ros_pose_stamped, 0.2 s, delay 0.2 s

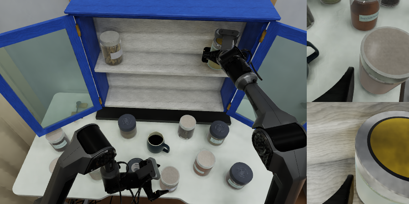R 561 -240 440, 79 -18 -58, -20 -98 2, 99. L 188 -20 118, 26 -77 -58, -95 -32 1, 99. Camera -90 4 965, 62 2 -79, 4 -100 0
right_pose: {position: {x: 0.5609, y: -0.2395, z: 0.4400}, orientation: {x: 0.886, y: -0.087, z: 0.452, w: 0.055}}
right_gripper: {position: 0.0994}
left_pose: {position: {x: 0.1880, y: -0.0195, z: 0.1179}, orientation: {x: 0.724, y: -0.515, z: 0.371, w: 0.271}}
left_gripper: {position: 0.0989}

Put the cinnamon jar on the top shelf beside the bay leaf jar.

right_pose: {position: {x: 0.5260, y: -0.2246, z: 0.4517}, orientation: {x: 0.881, y: -0.083, z: 0.464, w: 0.044}}
right_gripper: {position: 0.0996}
left_pose: {position: {x: 0.2029, y: -0.0542, z: 0.0795}, orientation: {x: 0.719, y: -0.513, z: 0.381, w: 0.272}}
left_gripper: {position: 0.0992}
